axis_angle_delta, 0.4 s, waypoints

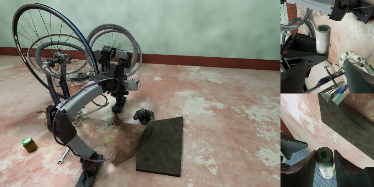R -31 -88 329, -18 65 -74, -3 -76 -65, 28. L -75 -40 358, -1 -85 -52, -16 52 -84, 58. Camera -335 727 817, 12 -83 -54, -99 -15 0

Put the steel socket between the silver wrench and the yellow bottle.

right gripper: 0.0
left position: -0.7 -5.2 -2.1; rotation: 0.93 0.06 0.36 0.5; gripper: 5.8
